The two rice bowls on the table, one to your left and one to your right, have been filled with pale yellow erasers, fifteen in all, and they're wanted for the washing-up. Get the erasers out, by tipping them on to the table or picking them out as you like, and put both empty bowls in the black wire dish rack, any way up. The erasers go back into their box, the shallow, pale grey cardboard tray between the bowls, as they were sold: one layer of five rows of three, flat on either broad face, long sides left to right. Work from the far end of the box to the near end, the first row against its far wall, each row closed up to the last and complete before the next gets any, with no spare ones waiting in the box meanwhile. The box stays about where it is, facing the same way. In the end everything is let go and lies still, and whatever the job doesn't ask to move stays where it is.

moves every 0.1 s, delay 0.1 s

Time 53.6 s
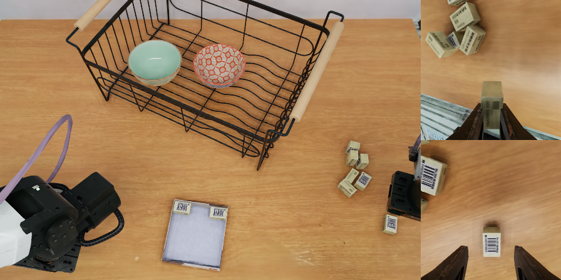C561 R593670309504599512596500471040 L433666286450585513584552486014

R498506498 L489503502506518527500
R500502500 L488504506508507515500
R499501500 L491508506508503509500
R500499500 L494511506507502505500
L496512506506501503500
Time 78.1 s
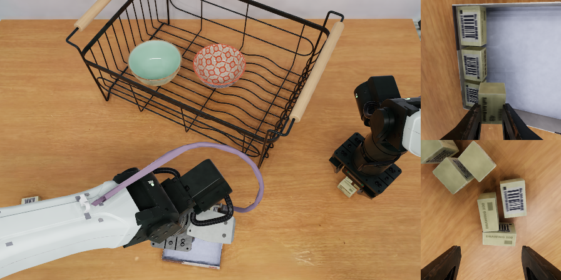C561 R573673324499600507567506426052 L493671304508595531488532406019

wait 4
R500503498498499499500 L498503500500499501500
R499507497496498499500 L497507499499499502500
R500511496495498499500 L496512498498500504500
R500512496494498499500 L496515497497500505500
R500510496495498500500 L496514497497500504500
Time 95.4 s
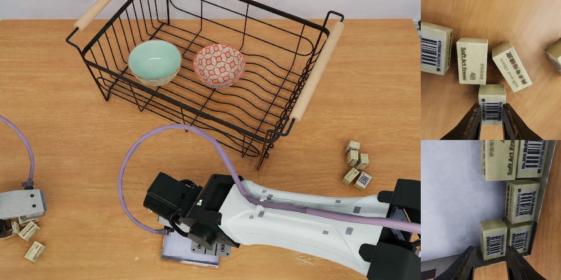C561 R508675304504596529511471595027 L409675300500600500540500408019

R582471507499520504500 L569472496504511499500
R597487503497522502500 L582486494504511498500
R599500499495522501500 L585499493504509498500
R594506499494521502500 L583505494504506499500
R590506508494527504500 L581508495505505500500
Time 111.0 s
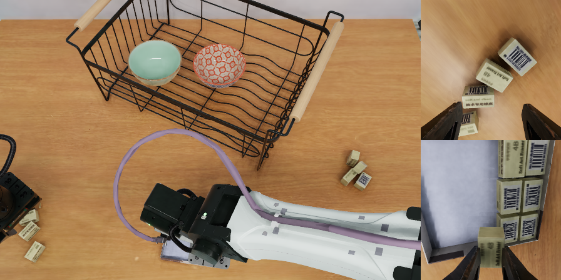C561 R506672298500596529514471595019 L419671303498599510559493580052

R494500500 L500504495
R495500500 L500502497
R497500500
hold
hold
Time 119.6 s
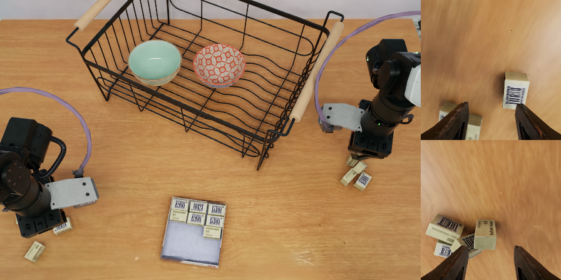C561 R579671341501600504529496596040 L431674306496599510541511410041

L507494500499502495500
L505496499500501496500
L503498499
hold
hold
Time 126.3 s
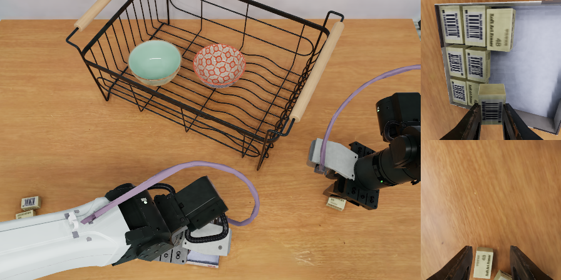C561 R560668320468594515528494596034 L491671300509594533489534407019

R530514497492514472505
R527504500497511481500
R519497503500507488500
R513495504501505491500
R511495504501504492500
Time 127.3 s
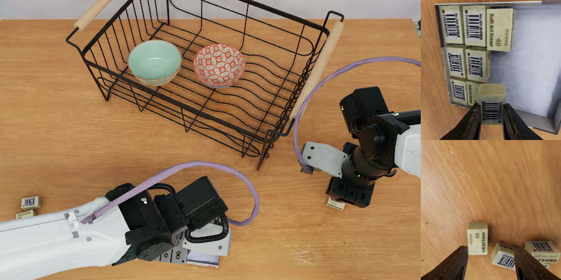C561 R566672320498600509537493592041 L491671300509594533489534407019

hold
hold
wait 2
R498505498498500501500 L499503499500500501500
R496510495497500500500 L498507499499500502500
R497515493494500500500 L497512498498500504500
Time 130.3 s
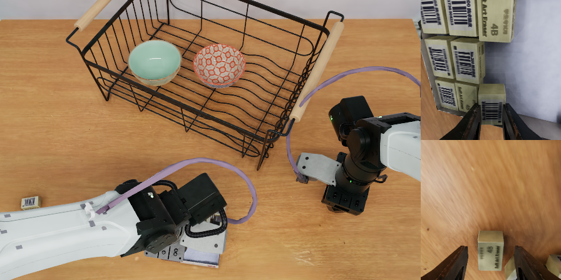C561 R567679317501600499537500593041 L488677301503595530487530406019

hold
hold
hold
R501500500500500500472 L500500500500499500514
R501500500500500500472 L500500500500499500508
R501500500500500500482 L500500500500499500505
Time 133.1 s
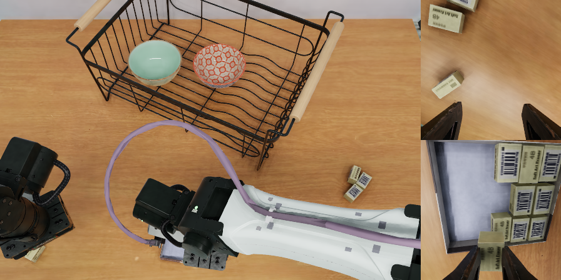C561 R502670296500598522511478597019 L433666296493598516581496558052

R485508515510502501500 L473518488496457488500
R490501514508502502500 L488520492498474492500
R491498511507502502500 L500514498500490495500
R493499509506501501500 L503507503501497497500
R494499509506501500500 L502502504
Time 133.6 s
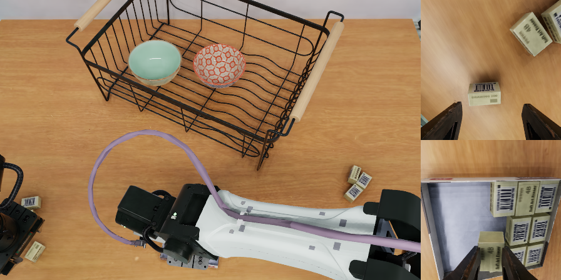C561 R497673297499596526511474596019 L424672292498599510545491589052

R495499508506501500500 L501501503
R495499507505501500500
R495499505503501501500
R496498504
R496497503
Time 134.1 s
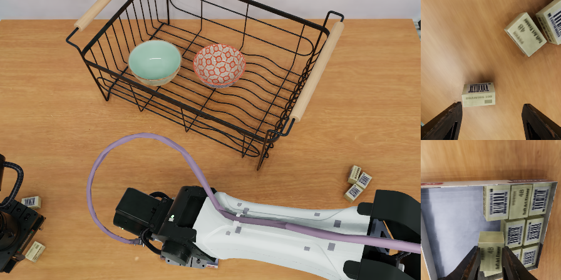C561 R497674299500595530512470595019 L424672293499599512544490589052

R497497502
R499498500
hold
hold
hold
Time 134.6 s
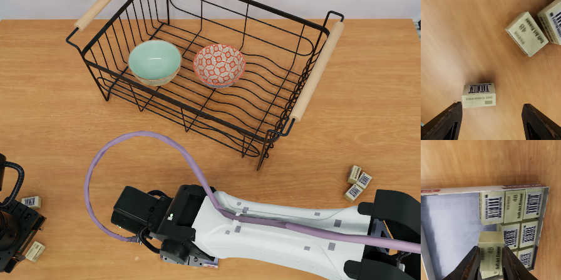C561 R496673300498595531513469594019 L424672293499599511544491589052

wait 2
R502503499499500499500
R502506499499500498500
R503510498499500497500
R504514498498500496500
R504514498498500496500
R504512498498500496500
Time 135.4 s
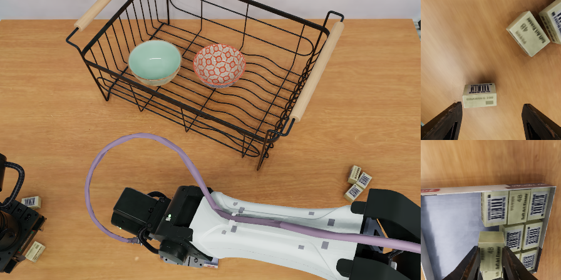C561 R496675300500595531512470594019 L424672293499599511544491589052

R501508501
R498504504
R498502504
R499500504
hold
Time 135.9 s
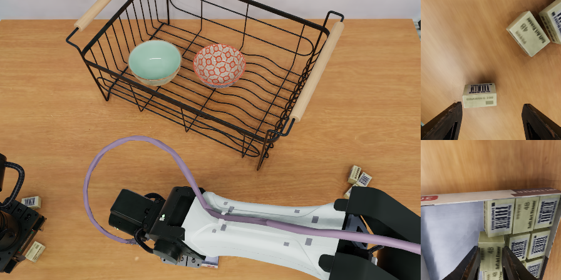C561 R495677300502595530512470595019 L424672293499599511544491589052

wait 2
R502501501
R503501502
R503501502
R503501501
R503501501
R502501500
R502501500
R502501500
R502501500
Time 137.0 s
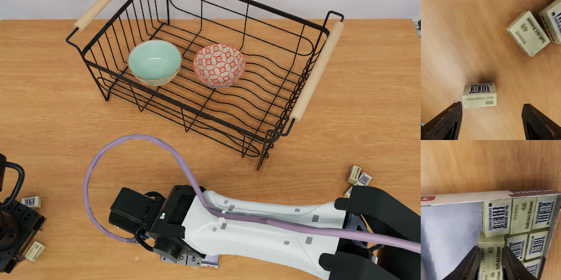C561 R495677300502595530511470595019 L424672293499599511544491589052

R502501500
hold
R501501499
R501501498
hold
R501501498
R501501498
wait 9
R501501500500500500514 L499503498498499500500
R501500500500500500508 L499507496495498500500
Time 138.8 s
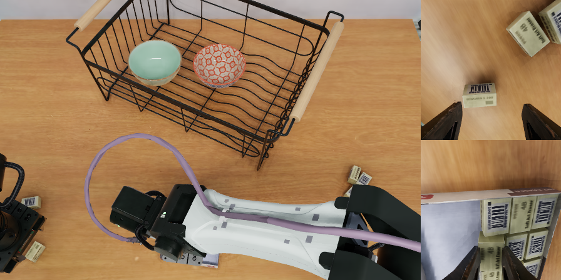C561 R496677301502595530511470595020 L424672293499599511544491589052

R503488500500503501505 L500511493492499500500
R504475500500505501500 L500515491490499500500
R526468500499524506500 L500514491490499500500
R543460500500542511500 L500512493492499500500
R560463501501559516500 L500507497495499500500
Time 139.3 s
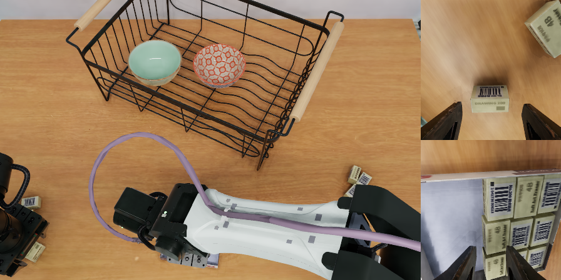C561 R500675299507596527519472594027 L425676290500600501544499590052

R572473500500569517500 L499503499
R574487499499573517500
R574495498498575517500
R572496501498575517500
R571494504499575518500
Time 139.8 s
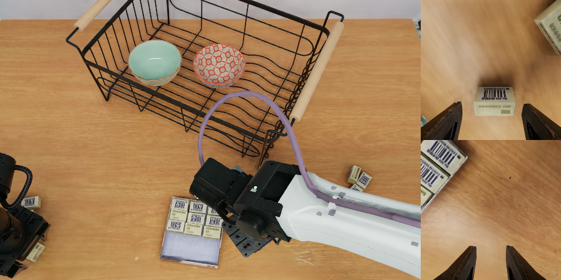C561 R530668300510598520585481550027 L425677289500600498544501590052

R572494512499573517514 L500501501500499501472
R574495518499571517514 L500500501500499501472
R571497531498563515509 L500490501500500501482
R567498540498554513500 L500480500500500501494
R556503547499541511500 L504464502509508510494
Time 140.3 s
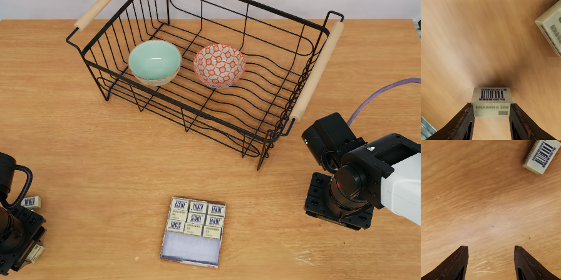C561 R562667308506599510592498461040 L425677289500600498542502591030

R546505555501532509500 L509450505518516520494
R526510546503520507500 L515456506528524531504
R512513535505511505500 L514469504532526538500
R501507522506504503500 L508488503533522542500
R498501517506502502500 L501499504535519544500
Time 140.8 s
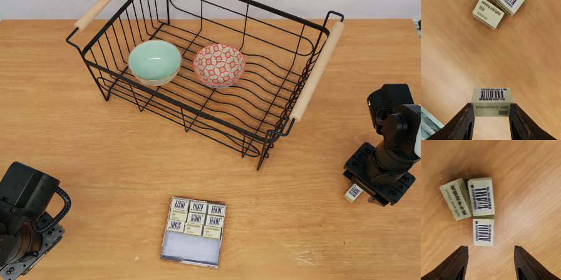C561 R578673319502600503572501430040 L434664290481594529570493571030

R498499513505501501500 L493502509532510534500
R498499510504501501500 L492500515529504523500
R499499509504501501500 L491500517523498511500
R499499508503501501500 L496503514517498504500
R499499506 L499506511512500501500
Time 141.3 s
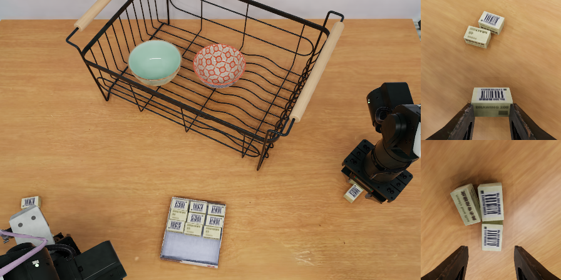C561 R578673321500600506571504430040 L434670290458572555582505557030

R499499505 L501509508508500501500
R500499503 L502509507506501501500
R500499502 L502509506506501501500
R500499502 L502507506506502501500
L501505506506502501500
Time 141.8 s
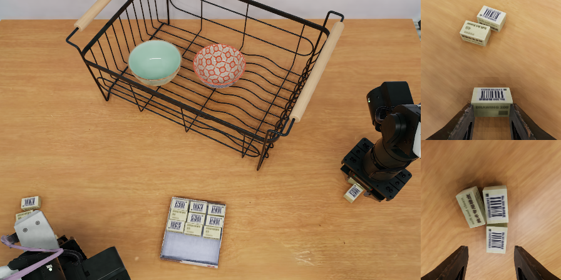C561 R577673322500600507571505430040 L434675291457570557581502559030

L501502506505502501500
R500498502 L501501506505502501500
R500498502 L500498505504502502500
R500498502 L499497504504502503500
L499496504503502503500
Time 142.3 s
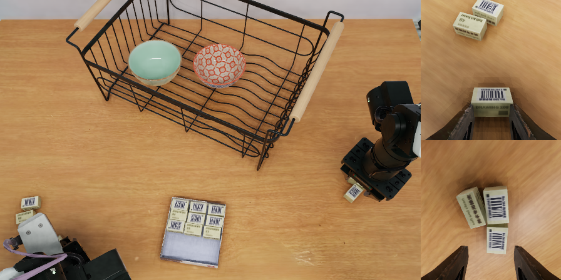C561 R577673322500600507571505430040 L434678291458570558581500559030

L498495504503502503500
L498495504503502503515
L498495503503502504515
L498496502502502504512
L498497502502501503500
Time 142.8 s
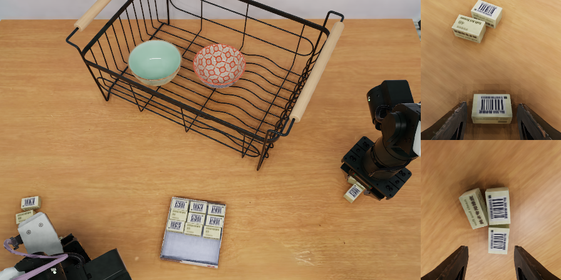C561 R577673323500600508571505430040 L434677292458569559581499558044

L498498501
hold
L502489496498502501500
L504479492497504502500
L505478496487523505500
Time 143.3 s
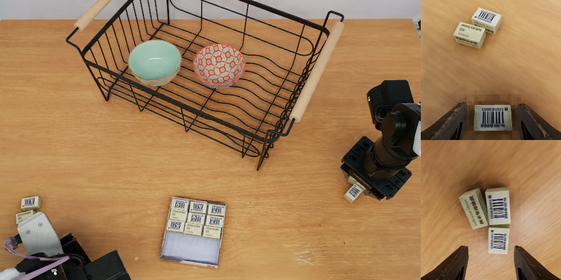C561 R577673323500600508571505430040 L434676292457567561583502556044

L505481502478539506500
L501490505469553509500
L502501503462566515500
L505510501455579520500
L512509504452589516500
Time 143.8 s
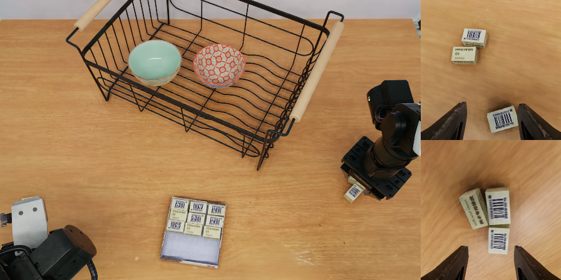C561 R577673323500600508571505430040 L431669293470576558595515529044

L518502511451597510500
L523494518451603505500
L525494521458595500500
L524499520464586496500
L522500516474569492500
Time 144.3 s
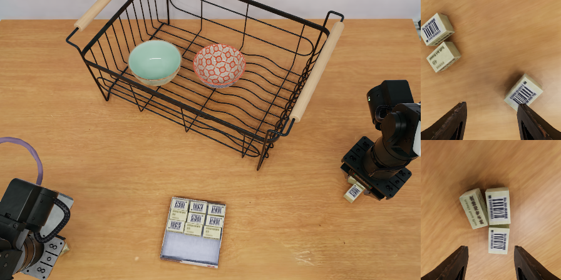C561 R577673323500600508571505430040 L429673292482594528588528461044

L521499512483552490500
L520495510493535489500
L520492507501520489500
L517490509503510489500
L515490510504505490500
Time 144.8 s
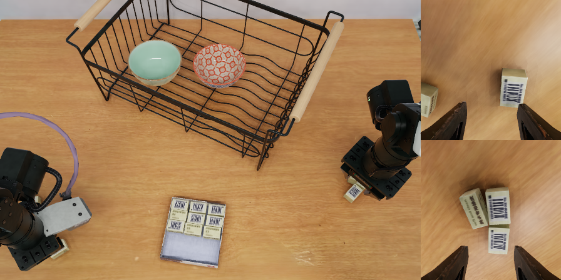C561 R577673323500600508571505430040 L430675293493599510559512420044

L514491509503503491500
L512492509503501492500
L510494506502500493500
L507497503501499495500
L504499501501499497500
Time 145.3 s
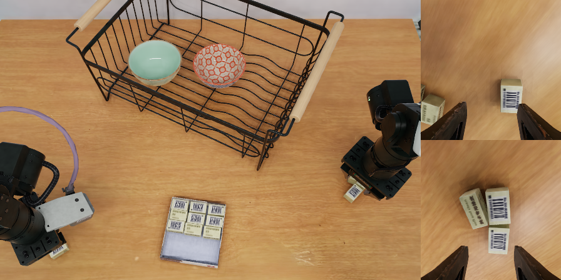C561 R577673323500600508571505430040 L433673295500599512556510418044

hold
hold
hold
hold
hold
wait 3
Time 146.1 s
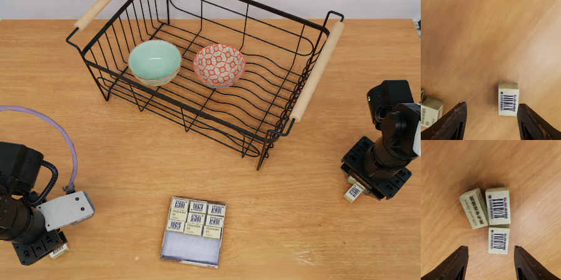C561 R577673323500600508571505430040 L434672295502599513556509418044

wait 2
L499501499
L499501499
L499501499
L499501499
L499506495497499501500
L500510490494498501500
L500515487490499502500
L499519485487499502500
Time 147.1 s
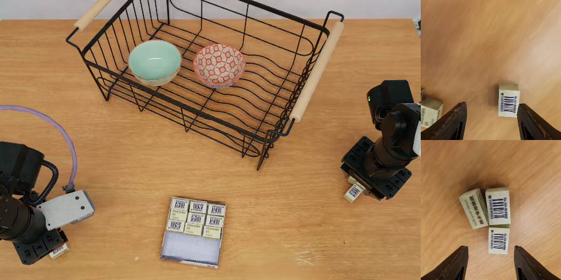C561 R577673323500600508571505430040 L434673295502599512558508419044

L498518485488500502500
L499515487489500502500
L499509490493501501500
L500507492495501501500
L500504494
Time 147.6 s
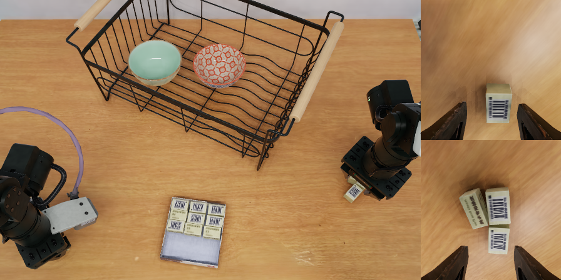C561 R577673323500600508571505430040 L434678292500600500559500419044

L500503495
L500503494
L500503494
L500503494498501501468
L500502495498501501468
L500501496498500501479
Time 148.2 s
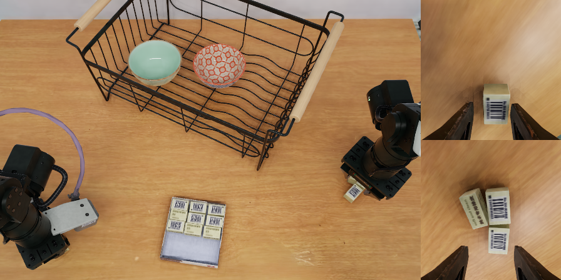C561 R577673323500600508571505430040 L434678291500600499558499419026

L499501498499500500494
L499501498499500500494
L500501499499500500494
L501488499500500500504
L502474499
L526463501505509500500
L551455506511518500500
L576465508516527500500
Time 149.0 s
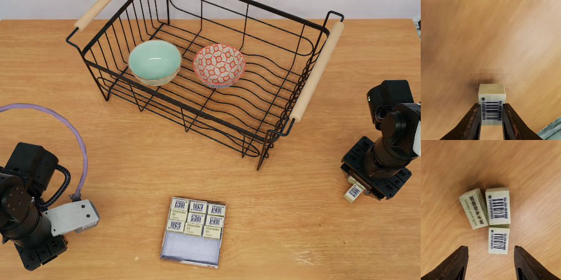C561 R577673323500600508571505430040 L437674291499600500553501415019

L585478508517528500500
L587489511518527500500
L591492517521526498500
L593491523523525495500
L593489525524525493500
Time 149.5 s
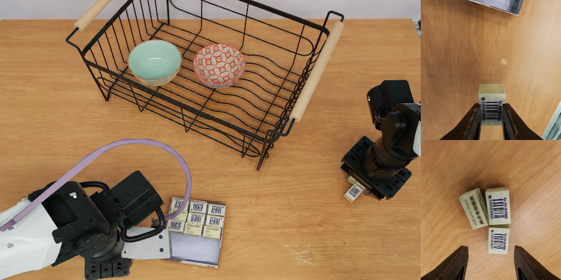C561 R577673323500600508571506430040 L465670288497599512512512402019

L571495524520517492500
L550501522515511492500
L528498519511505493500
L518494516508502494500
L516493514507502495500
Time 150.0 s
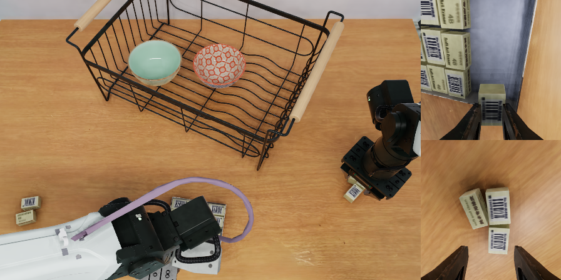C561 R577673323500600508571506430040 L486673292504596527490528404019

L513493512506501495500
L513493512506501495500
L512493512506501495500
L511494510505501496500
L506494505503501498500
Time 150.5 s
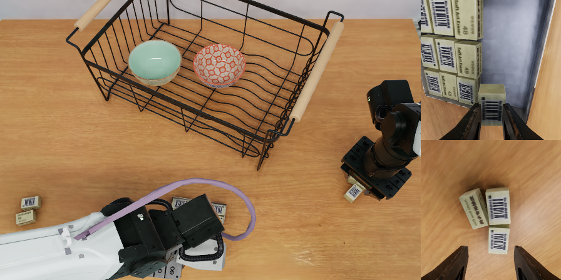C561 R577673323500600508571506430040 L489673294507595531490532406019

L503496502
L501497501
L501497500
L501497500
L501497499
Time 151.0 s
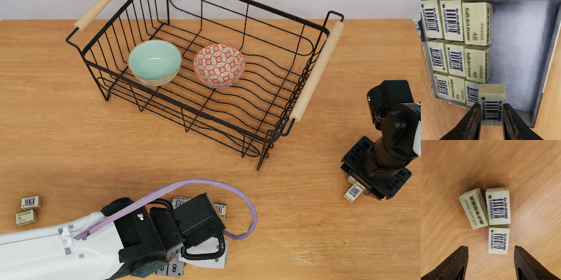C561 R577673323500600508571506430040 L490672295508594534489534407019

hold
L498500499
L498500499
L498500499
hold
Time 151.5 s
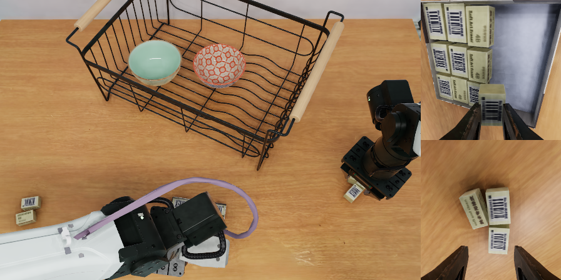C561 R577673323500600508571506430040 L490672296509594534489534407019

hold
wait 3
R498504497498500500500 L500502499499500500500
R496509494497501500500 L499505499498500501500
R496514493494501500500 L498510498498500503500
R497518491493501500500 L498514497497500504500
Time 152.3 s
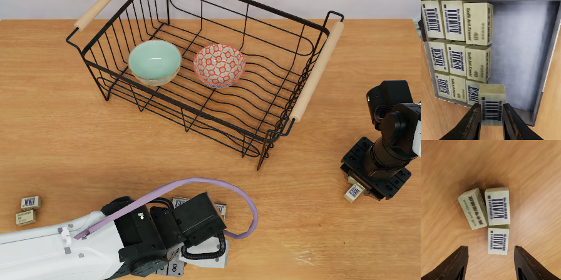C561 R577674323500600507571505429040 L490672295508594533489534407019

R498518490492500500500 L497516497497500505500
R498515491494500500500 L497515498497500504500
R498509493496500500500 L497510500497501502500
R498506494 L497507502498501500500
R498504494 L497507503498502498500
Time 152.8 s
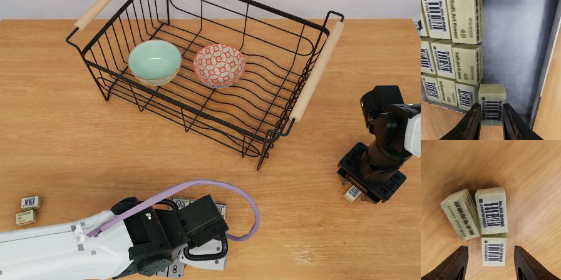C561 R577678322500600501570500429040 L489675295504595531488532406019

R498504494 L497507504498502497500
R498504494 L497507502498502497500
R498504494 L497507499498502498500
R498504494 L497507498
R498504494 L497507498
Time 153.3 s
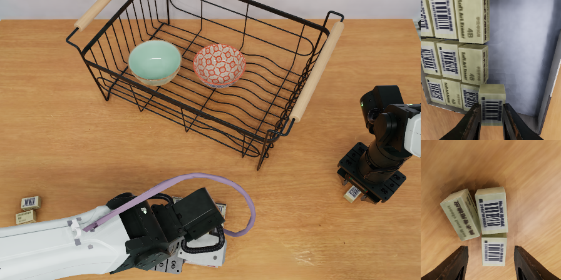C561 R577678322500600501570500429040 L489675297507595531487531406019

R499504495 L496507498
R499502497 L496506498
L497506498
L497506498
L497506498
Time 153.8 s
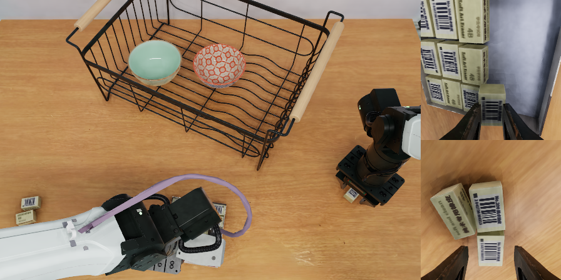C561 R577679320500600499570499429040 L489675297509595531487532406019

L497506498
L499499498499500500500
L501493499499500498500
L503490497500501493500
L506486495502502487500
L506487495502502489500
L507489498502502491500
